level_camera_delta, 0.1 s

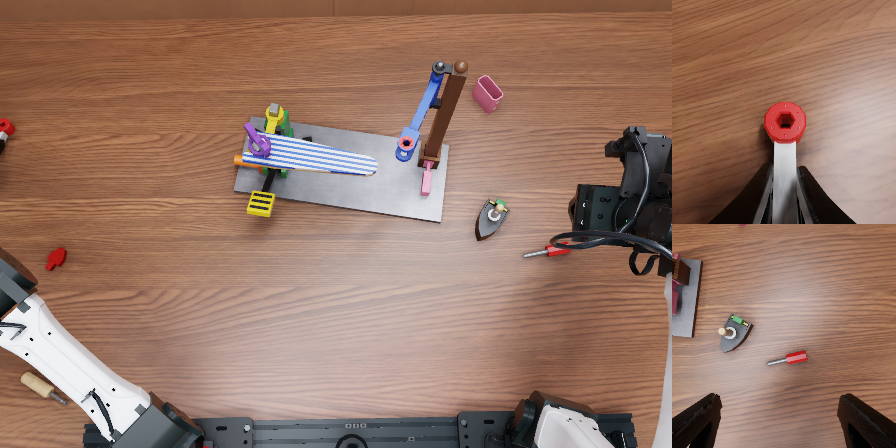R 341 679 254, 3 89 45, 100 0 -6, 69. L -588 892 453, 16 68 71, 97 3 -25, 11. Camera 912, 0 95 33, 100 0 0

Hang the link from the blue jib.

R500500500500500500501 L501492498499500499489
